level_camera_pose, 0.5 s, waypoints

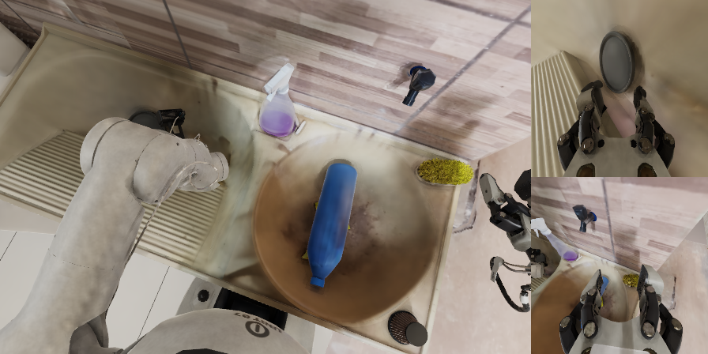R 379 437 114, -8 31 95, 100 -1 9, 62. L -314 828 330, -66 53 53, 75 55 38, 50. Camera 705, 0 97 25, 100 0 0
R595609279492531595600499509062 L421707332434553553575555538050

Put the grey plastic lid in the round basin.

L420715335433552553574555539050
